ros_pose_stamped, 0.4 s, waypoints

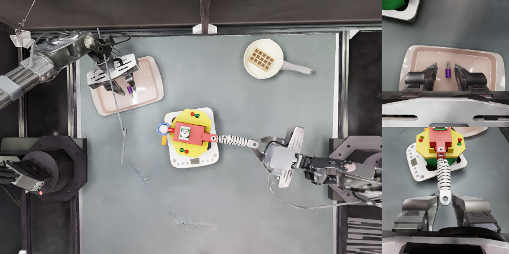R 80 -140 119, 19 69 -70, 97 -23 4, 19. L 246 231 47, -43 -20 -88, -37 93 -3, 29. Camera 149 -1 773, -3 6 -100, 0 -100 -6
right_pose: {position: {x: 0.0802, y: -0.1402, z: 0.1194}, orientation: {x: -0.719, y: -0.577, z: -0.315, w: 0.225}}
right_gripper: {position: 0.0190}
left_pose: {position: {x: 0.2456, y: 0.2315, z: 0.0472}, orientation: {x: 0.177, y: -0.954, z: 0.061, w: 0.235}}
left_gripper: {position: 0.0286}

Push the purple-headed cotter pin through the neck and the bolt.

right_pose: {position: {x: 0.0802, y: -0.1402, z: 0.1194}, orientation: {x: -0.719, y: -0.577, z: -0.316, w: 0.225}}
right_gripper: {position: 0.0000}
left_pose: {position: {x: 0.2518, y: 0.2380, z: 0.0289}, orientation: {x: 0.185, y: -0.950, z: 0.050, w: 0.248}}
left_gripper: {position: 0.0281}
